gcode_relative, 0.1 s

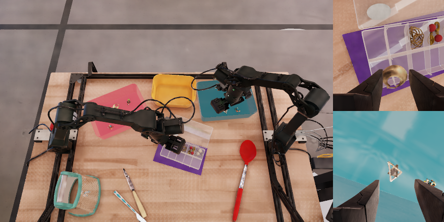R 183 -264 54, -3 0 -100, 48 -88 -2, 35. L -1 11 79, -2 -28 -96, -49 -83 25, 27. Camera -294 14 1052, 41 0 -91, 0 -100 0

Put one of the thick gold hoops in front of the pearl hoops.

T1 G91 G1 X0.5 Y0.0 Z-1.5 A0.1 B-0.1 C0.0 S34.3
T2 G91 G1 X-12.2 Y-24.9 Z-3.4 A-1.4 B-1.3 C-4.3 S21.3
